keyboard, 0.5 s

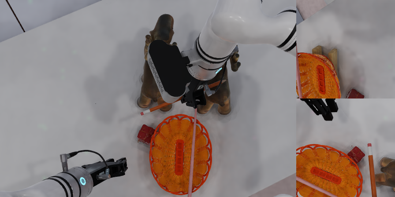R 73 846 291, -14 99 -6, -37 0 93, 6. L -64 895 165, 39 83 39, -91 42 1, 23. Camera 1002, 0 95 32, 100 0 0

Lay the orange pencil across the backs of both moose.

R> d7 f6 w27 e14 x6
